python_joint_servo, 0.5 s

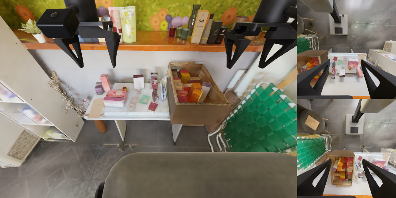R joints -133 43 -123 -72 56 -89 -100, 334 -201 522, -17 -1 -98, 0 100 -1, 84. L joints -132 42 -123 -72 56 -89 -99, 337 195 523, -17 -1 -98, 0 100 -1, 84. Torso joints 705. Base. Camera 63 60 670, 69 0 -72, 0 -100 0
right.servo_j([-2.322, 0.748, -2.154, -1.259, 0.982, -1.558, -1.738])
right.gripper.move(0.084)
left.servo_j([-2.312, 0.741, -2.142, -1.252, 0.981, -1.555, -1.722])
left.gripper.move(0.084)
torso.move(0.705)
base.move(0.000, 0.000, 0.000)

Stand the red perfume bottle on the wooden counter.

base.move(0.025, 0.001, -0.002)
